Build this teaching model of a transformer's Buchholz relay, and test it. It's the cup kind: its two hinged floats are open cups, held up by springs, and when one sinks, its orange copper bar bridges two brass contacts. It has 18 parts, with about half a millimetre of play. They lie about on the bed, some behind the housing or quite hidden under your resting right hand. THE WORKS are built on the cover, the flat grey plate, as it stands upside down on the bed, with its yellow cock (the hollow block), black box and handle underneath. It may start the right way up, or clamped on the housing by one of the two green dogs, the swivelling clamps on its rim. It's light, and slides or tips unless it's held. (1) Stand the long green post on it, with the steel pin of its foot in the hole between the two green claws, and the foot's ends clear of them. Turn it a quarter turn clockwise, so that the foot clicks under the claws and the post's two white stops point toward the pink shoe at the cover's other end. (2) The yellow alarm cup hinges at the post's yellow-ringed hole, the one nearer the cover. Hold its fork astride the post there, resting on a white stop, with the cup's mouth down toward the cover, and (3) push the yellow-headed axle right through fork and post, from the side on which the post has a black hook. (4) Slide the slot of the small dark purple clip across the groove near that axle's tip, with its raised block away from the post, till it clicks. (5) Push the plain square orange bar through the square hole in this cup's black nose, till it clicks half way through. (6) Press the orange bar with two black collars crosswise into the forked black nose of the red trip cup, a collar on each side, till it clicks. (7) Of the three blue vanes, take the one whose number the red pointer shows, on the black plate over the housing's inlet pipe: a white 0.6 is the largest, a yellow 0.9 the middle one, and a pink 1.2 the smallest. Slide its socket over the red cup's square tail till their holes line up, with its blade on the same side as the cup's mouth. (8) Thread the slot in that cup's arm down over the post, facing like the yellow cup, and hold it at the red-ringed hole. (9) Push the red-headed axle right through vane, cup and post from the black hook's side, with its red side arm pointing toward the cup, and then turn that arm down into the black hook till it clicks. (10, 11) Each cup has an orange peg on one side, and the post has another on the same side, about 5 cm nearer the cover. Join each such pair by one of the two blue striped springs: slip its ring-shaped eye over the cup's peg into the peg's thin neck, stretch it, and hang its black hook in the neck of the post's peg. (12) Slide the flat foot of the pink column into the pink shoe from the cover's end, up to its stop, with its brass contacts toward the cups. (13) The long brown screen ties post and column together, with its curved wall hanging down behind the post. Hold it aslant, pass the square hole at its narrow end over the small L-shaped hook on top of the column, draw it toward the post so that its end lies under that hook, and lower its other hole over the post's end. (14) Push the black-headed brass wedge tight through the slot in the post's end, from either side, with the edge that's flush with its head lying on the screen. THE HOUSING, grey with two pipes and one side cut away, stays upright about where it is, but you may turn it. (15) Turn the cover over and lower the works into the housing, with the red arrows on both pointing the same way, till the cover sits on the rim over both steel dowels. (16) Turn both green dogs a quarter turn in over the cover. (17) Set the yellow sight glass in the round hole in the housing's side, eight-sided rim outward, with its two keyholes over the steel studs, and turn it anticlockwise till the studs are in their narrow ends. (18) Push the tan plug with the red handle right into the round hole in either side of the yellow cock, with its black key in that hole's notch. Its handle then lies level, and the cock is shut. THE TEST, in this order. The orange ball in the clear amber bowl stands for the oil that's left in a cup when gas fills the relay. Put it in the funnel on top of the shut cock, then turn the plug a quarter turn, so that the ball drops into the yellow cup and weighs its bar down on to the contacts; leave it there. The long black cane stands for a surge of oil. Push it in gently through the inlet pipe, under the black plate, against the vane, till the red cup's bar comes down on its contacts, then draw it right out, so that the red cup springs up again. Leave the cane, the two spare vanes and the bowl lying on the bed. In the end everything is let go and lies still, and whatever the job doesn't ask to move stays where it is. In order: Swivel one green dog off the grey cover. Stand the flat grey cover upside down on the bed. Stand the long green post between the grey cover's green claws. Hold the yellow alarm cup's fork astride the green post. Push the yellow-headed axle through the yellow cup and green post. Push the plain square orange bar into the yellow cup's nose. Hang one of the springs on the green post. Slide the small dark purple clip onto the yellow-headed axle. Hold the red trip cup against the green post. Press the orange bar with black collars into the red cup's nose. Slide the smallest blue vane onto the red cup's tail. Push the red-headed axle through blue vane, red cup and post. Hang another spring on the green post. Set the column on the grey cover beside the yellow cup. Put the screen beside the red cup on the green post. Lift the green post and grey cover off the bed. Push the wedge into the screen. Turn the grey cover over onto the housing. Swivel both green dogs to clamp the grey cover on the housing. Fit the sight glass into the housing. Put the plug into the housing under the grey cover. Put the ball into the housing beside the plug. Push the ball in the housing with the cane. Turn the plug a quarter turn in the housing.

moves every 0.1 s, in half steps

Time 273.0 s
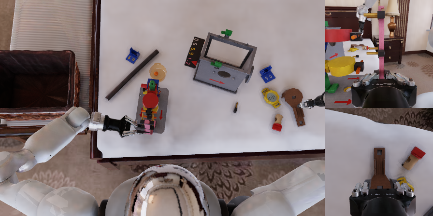C572 R668807350496598520402500480051e632674280 L492795318596527490490500401012e379725265

R504506497
hold
R496500503
R497498505
R496498503
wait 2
R498520500500498498500 L500506502
R498538498 L500512502
